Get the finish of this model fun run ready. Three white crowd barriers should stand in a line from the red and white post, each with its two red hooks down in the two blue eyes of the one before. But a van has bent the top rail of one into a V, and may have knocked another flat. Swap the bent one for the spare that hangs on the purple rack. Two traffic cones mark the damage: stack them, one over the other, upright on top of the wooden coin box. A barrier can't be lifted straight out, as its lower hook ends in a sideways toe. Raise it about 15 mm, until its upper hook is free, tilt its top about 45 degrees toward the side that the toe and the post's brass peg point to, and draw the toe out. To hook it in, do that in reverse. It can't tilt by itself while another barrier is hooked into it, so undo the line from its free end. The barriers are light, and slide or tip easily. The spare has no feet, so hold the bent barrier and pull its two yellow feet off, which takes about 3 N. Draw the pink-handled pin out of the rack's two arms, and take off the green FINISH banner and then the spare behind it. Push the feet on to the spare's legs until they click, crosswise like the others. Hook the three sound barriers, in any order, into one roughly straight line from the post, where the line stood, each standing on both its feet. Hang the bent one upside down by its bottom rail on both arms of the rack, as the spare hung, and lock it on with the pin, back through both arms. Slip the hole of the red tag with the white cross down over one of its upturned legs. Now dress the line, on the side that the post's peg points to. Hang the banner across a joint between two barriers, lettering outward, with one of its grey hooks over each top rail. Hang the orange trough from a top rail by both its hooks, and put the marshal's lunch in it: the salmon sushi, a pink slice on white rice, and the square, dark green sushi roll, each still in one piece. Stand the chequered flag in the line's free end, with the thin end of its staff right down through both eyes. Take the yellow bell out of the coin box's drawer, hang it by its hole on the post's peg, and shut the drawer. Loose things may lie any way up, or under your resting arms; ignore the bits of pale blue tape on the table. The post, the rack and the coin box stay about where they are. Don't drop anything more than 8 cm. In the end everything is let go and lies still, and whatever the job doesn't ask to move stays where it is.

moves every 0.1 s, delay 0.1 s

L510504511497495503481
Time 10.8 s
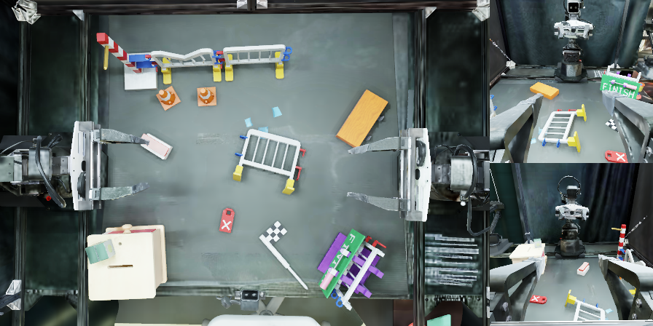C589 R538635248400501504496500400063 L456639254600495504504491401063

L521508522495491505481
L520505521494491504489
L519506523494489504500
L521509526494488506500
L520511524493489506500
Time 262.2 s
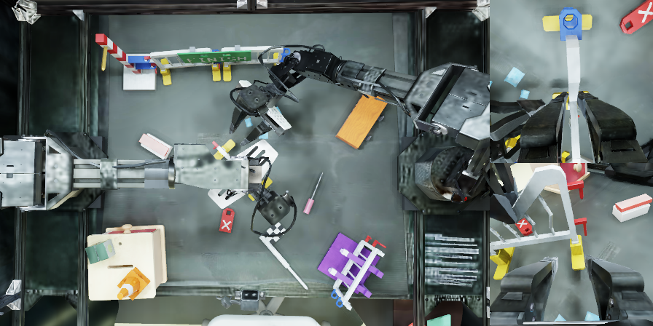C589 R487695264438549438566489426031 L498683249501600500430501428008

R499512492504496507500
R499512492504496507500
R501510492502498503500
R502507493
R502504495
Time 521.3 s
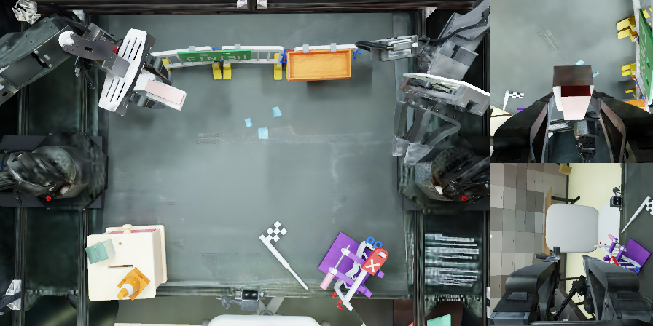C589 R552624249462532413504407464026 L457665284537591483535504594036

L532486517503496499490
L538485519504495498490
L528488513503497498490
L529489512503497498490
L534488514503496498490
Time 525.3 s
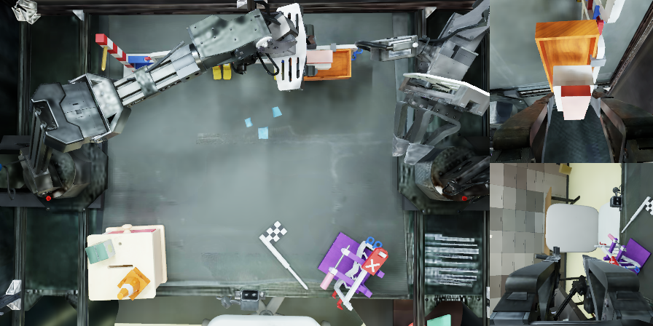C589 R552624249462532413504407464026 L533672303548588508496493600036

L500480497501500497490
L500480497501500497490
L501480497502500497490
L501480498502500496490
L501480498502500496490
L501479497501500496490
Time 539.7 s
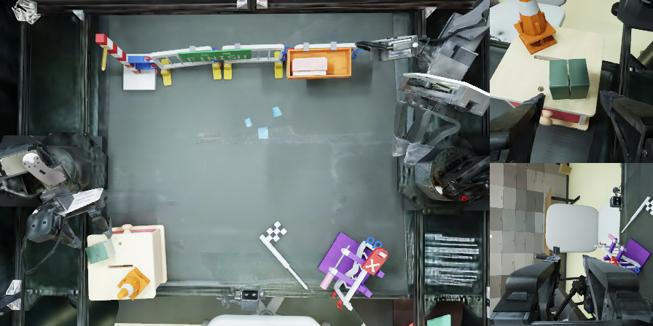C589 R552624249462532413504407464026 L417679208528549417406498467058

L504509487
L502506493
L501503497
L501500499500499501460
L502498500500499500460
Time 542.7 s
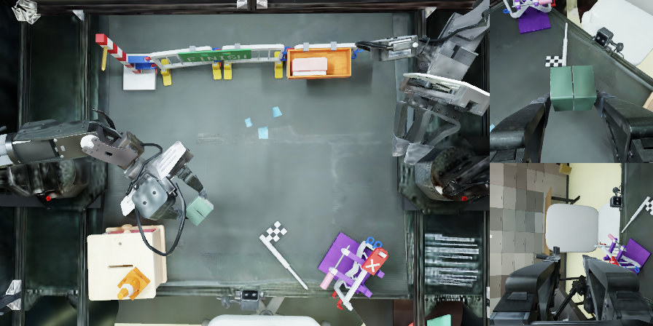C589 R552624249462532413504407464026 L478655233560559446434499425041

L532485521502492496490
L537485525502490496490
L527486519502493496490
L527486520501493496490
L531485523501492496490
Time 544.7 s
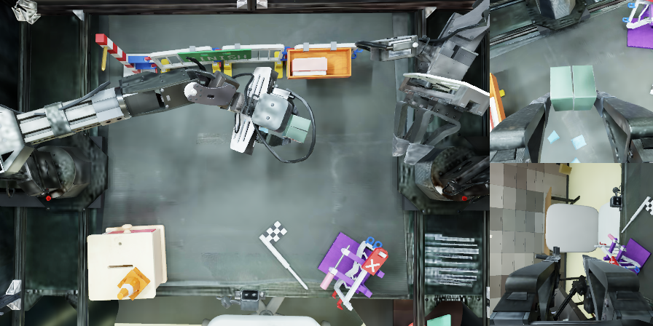C589 R552624249462532413504407464026 L523657272579558479471505405041

L525484528503492493490
L528485533502491493490
L520482526502493494490
L519482527503493494490
L522483529503492493490
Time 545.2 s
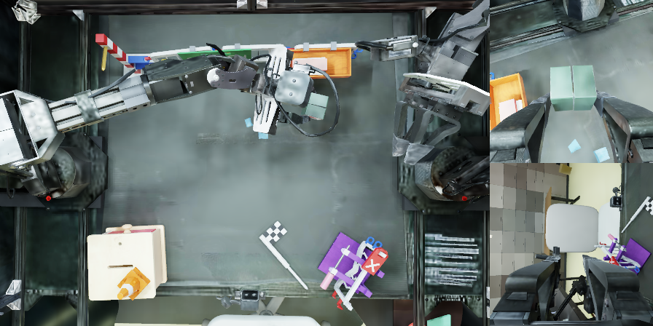C589 R552624249462532413504407464026 L532660283582556487480506402041

L525486535503491493490
L519482527503493493490
L518482528503492493490
L519482529503492492490
L520483531503492492490
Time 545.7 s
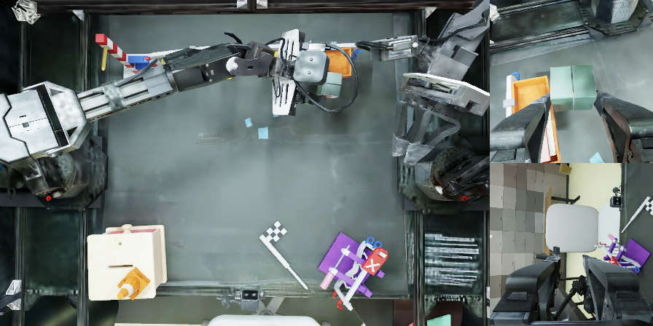C589 R552624249462532413504407464026 L540664294584554497491508401041

L517481528503493493490
L514478524503494493490
L511477519503495493490
L509477516503496493490
L508474515503496493490
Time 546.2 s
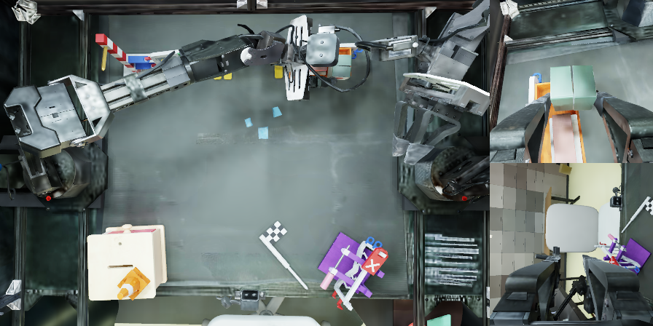C589 R552624249462532413504407464026 L546668304585552504499509400041

L507474512502496494490
L507473511502497494490
L506472510503497494490
L505473509503497494490
L504470506503498494490
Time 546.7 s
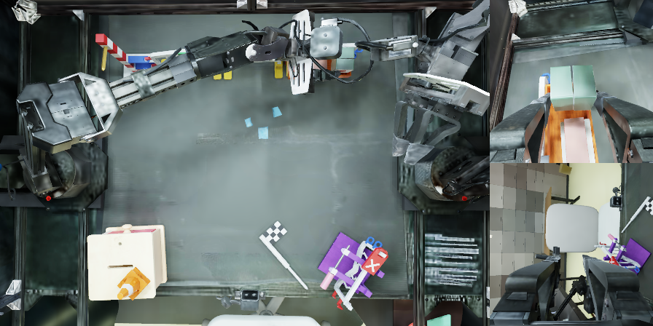C589 R552624249462532413504407464026 L548670308586551507503509400041

L503471504503499494490
L502471501503499495490
L501472501502499495490
L502473499502500495490
L502472499502500495490
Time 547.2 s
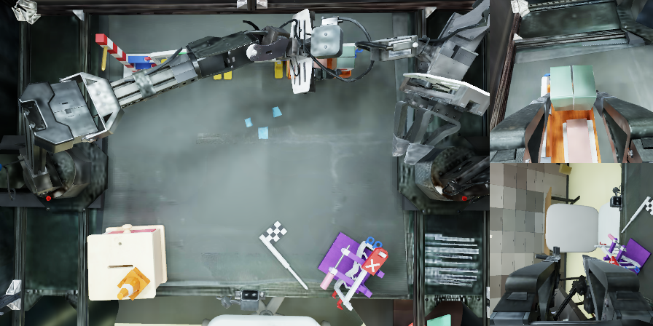C589 R552624249462532413504407464026 L548670308586551507503509400041

L501472500503500495490
L502472500503500495490
L501472501503499495490
L501473500503499495490
L502473500503499496490
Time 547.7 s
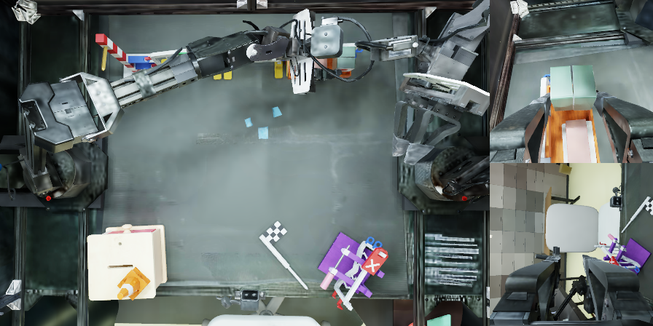C589 R552624249462532413504407464026 L548670308586550507504509400041

L501474500502500496490
L501473499502500495490
L502472499503500495490
L502472500503500495490
L501474501503499496490
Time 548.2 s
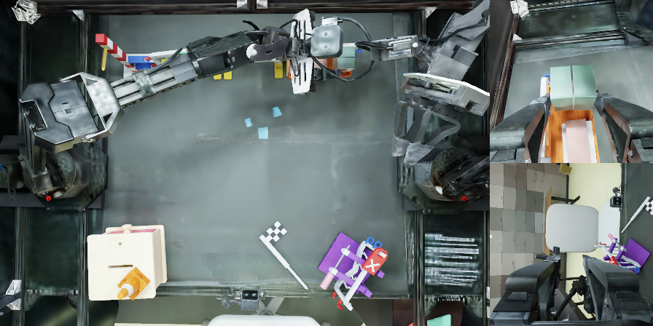C589 R552624249462532413504407464026 L548670308586551507503508400041

L501472501503499495490
L502473499503500495490
L502472500502500495490
L501473500502500496490
L501473500503499496490
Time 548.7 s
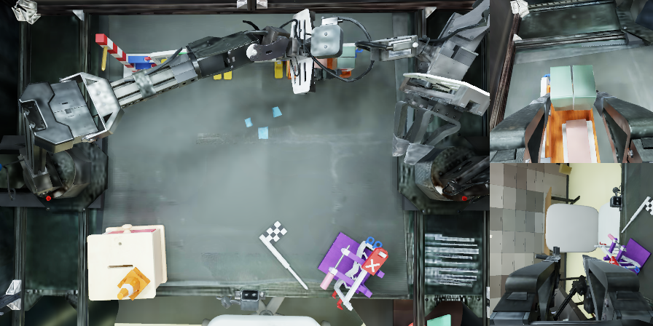C589 R552624249462532413504407464026 L548670308586551507503508400041

L502472500503499495490
L502471500503500495490
L502471500502500495490
L502471499502500495490
L502471500503499495490
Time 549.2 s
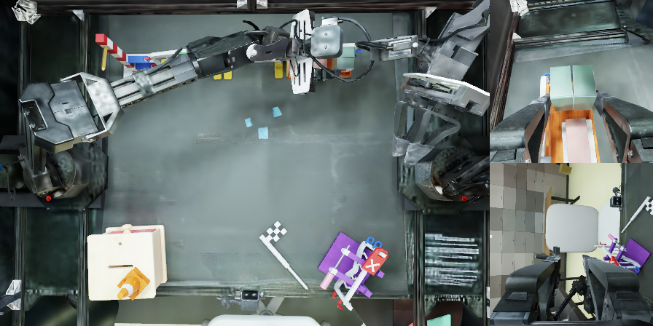C589 R552624249462532413504407464026 L548670308585551507503508400041

L502471500503499494490
L503472500503500495490
L502471500503500495490
L502472499503500495490
L502472500503500495490
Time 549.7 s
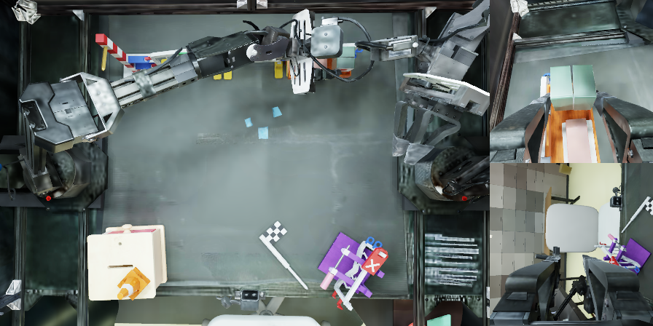C589 R552624249462532413504407464026 L548670308586551507503509400041

L502472501503499495490
L502478500503500496490
L501482500503499497490
L502484499502499497490
L502485500502500497490
L501484499502500497490
L503479501503499497490
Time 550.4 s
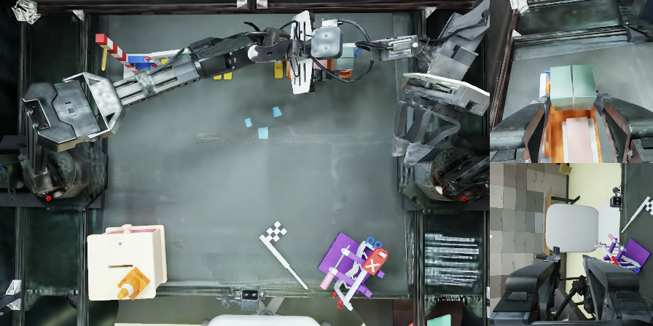C589 R552624249462532413504407464026 L548673309585552508503509400041

L504477502504499496490
L505476501504500496490
L505471500504500495490
L503472501503500495490
L501473501502499495490
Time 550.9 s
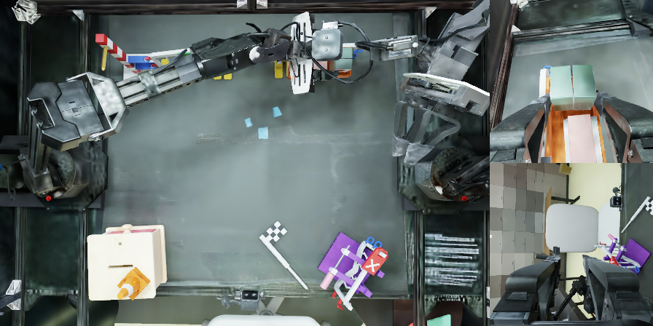C589 R552624249462532413504407464026 L548675309584554508503510401041

L501473500502499495490
L501474500503499496490
L501474500503500496490
L501473501503500496490
L501473499502500495490
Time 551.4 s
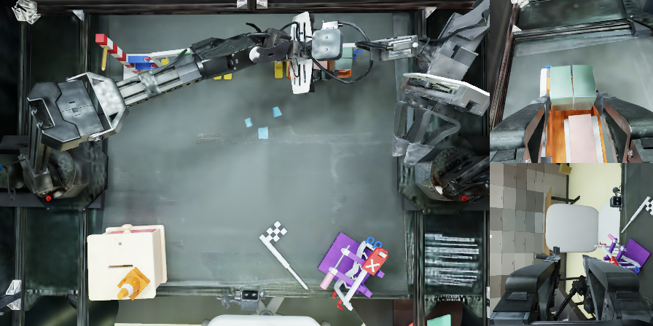C589 R552624249462532413504407464026 L548675310584554509504510401041

L501472501502499495490
L501474501502499496490
L501473500503499496490
L501474500503499495490
L502473500502500495490
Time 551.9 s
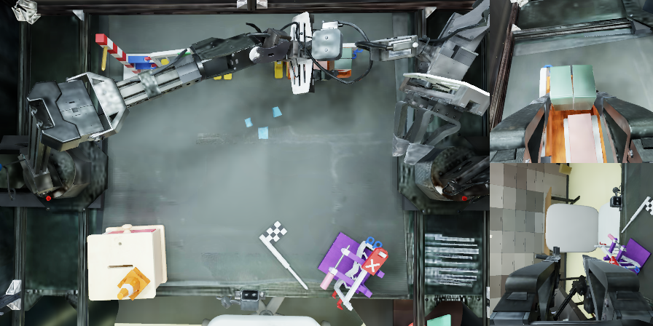C589 R552624249462532413504407464026 L548675310584554509504510401041

L501473500502500495490
L501472499502500496490
L502473501503499496490
L502473501503500496490
L502471500503500495490
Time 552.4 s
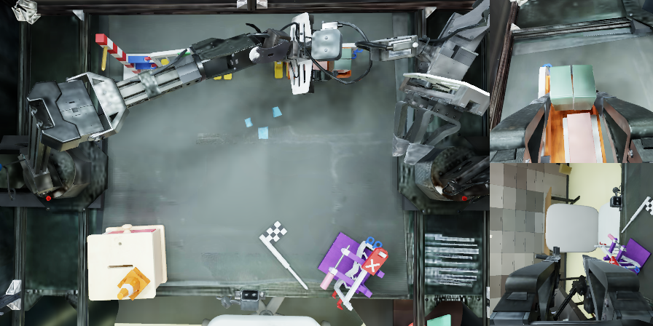C589 R552624249462532413504407464026 L548676309584554508504510401041

L502470500503500495490
L502471502503499494490
L502471500502499495490
L502472500503500495490
L502472501503500495490
